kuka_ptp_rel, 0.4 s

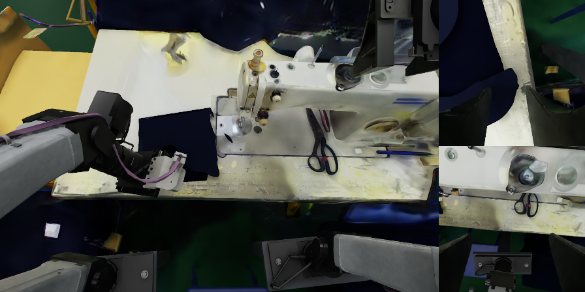R joints -11 85 110 -88 -6 -9, 272 -269 316, 46 1 -89, 1 -100 -1, 87. L joints -13 84 43 -51 31 93, 195 128 39, -13 -49 -86, -96 27 -1, 40. Camera 60 3 564, 38 -7 -92, -8 -100 4

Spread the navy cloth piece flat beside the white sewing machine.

L: PTP_REL {A1 0.10, A2 -0.44, A3 -0.10, A4 0.01, A5 -0.07, A6 -0.20}
L: GRIP(39.8)
